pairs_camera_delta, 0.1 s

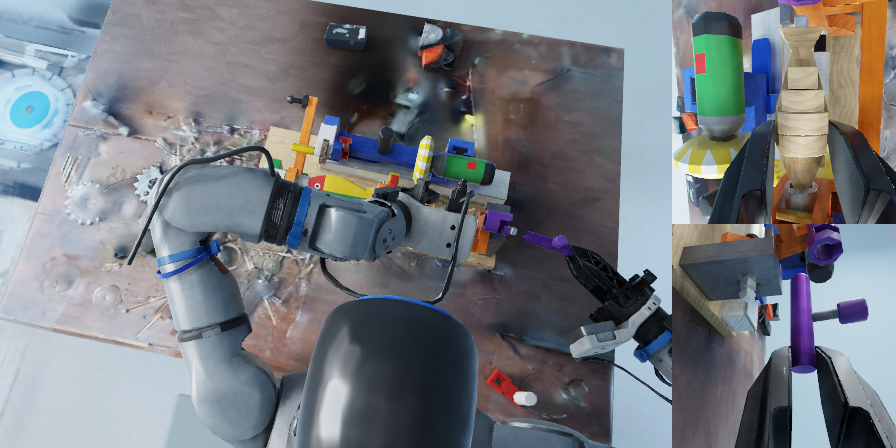R 297 40 776, -65 -70 29, 4 -42 -91, 14. L 116 -19 770, 53 -14 84, -18 94 27, 27. Camera 859, 0 -31 -95

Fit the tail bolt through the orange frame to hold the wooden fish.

R: position x=-5 y=-14 z=-13 rotation rx=+5.3 ry=+1.9 rz=-5.8 grip=-14 | L: position x=+0 y=+0 z=+0 rotation rx=+0.1 ry=+0.1 rz=+0.0 grip=-14
